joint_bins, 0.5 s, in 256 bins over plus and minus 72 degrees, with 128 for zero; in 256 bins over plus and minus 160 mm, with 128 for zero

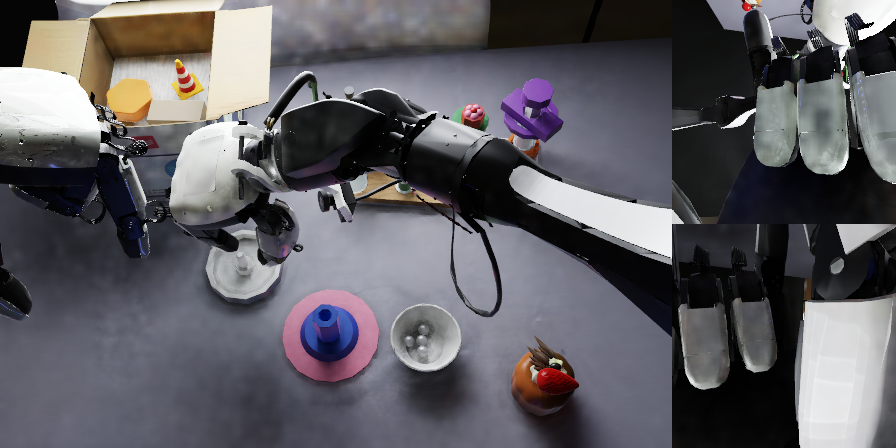R joints -14 -104 98 57 -32 -135, 447 134 80, -52 17 -84, -32 -95 1, 22, tips 40 95 67, 43 46 72, 22 73 5, 37 71 -9, 48 71 -25. L joints -32 -42 69 151 -79 -87, 347 215 263, -72 -40 -56, 59 -78 -19, 69, tips 42 -120 73, 42 -26 77, 22 -72 11, 34 -72 -3, 47 -70 -18. Camera 136 -7 712, 47 7 -88, 1 -100 -8

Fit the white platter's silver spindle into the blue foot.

125 123 132 127 136 127 53 128 128 128 128 128 128 128 128 128 128 128 128 128 128 128 128 128 128 128 128 128 205 128 128 128 128 128 128 128 128 128 128 128 128 128 128 128
